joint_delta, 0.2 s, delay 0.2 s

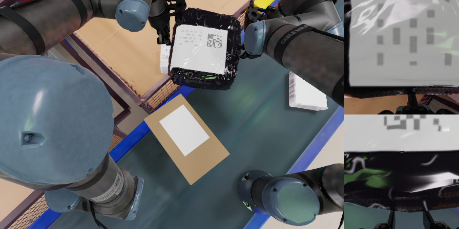R joints -77 -101 -114 -51 104 -71, 526 -249 519, 3 26 -97, 100 -10 0, 39. L joints -97 -108 -100 -61 78 88, 554 53 527, -2 -20 -98, -100 8 1, 0. Camera 75 -1 1147, 27 4 -96, 5 -100 -2

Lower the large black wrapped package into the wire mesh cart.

R530477526513511533499 L530488522482495541499
